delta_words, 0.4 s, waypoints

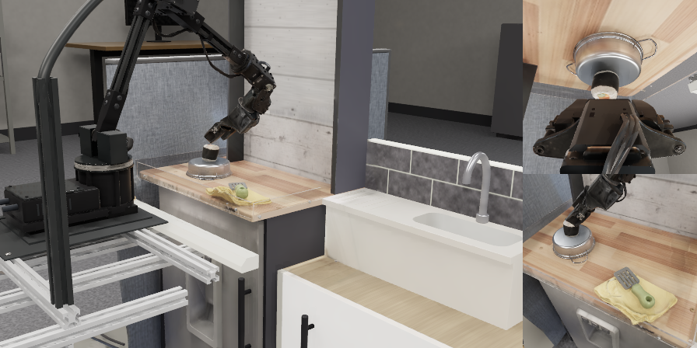R -90 238 1255, -63 72 29, -44 -2 -90, 46. Camera 322, 0 25 97, 100 -1 0

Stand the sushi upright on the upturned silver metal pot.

R left 6 up 32 away 5 tipnear 5 ccw 1 tipright 12 close 1
